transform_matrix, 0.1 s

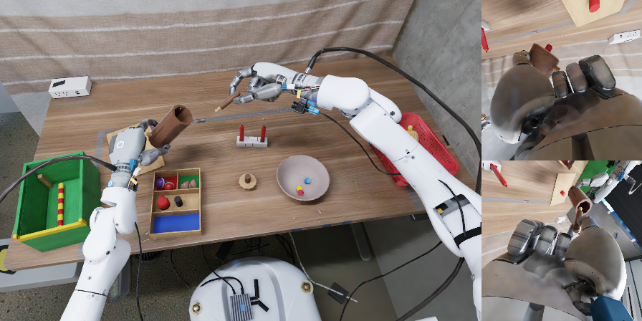R 594 10 321, -12 83 -55, -99 -8 10, 11, tips -44 -152 230, -44 -170 230, -20 -142 134, 1 -143 131, 21 -149 124. L 617 226 172, 56 -35 -75, 82 37 44, 57, tips -71 133 220, -73 204 221, -32 149 122, -11 150 120, 9 156 113. Camera 68 86 850, 53 -10 -84, -18 -98 0
right matrix: -0.042 -0.992 -0.121 0.594 -0.554 -0.077 0.829 0.010 -0.831 0.102 -0.547 0.321; gripper: 0.011; thumb: -0.044 -0.152 0.230; index: -0.044 -0.170 0.230; middle: -0.020 -0.142 0.134; ring: 0.001 -0.143 0.131; little: 0.021 -0.149 0.124
left matrix: -0.128 0.817 0.561 0.617 0.860 0.374 -0.348 0.226 -0.494 0.438 -0.751 0.172; gripper: 0.057; thumb: -0.071 0.133 0.220; index: -0.073 0.204 0.221; middle: -0.032 0.149 0.122; ring: -0.011 0.150 0.120; little: 0.009 0.156 0.113

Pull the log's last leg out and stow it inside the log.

right matrix: 0.068 -0.996 -0.050 0.595 -0.630 -0.082 0.772 0.045 -0.774 -0.021 -0.633 0.328; gripper: 0.000; thumb: -0.044 -0.151 0.230
left matrix: -0.148 0.814 0.562 0.624 0.871 0.376 -0.315 0.241 -0.468 0.443 -0.765 0.166; gripper: 0.014; index: -0.072 0.204 0.221; little: 0.009 0.157 0.113
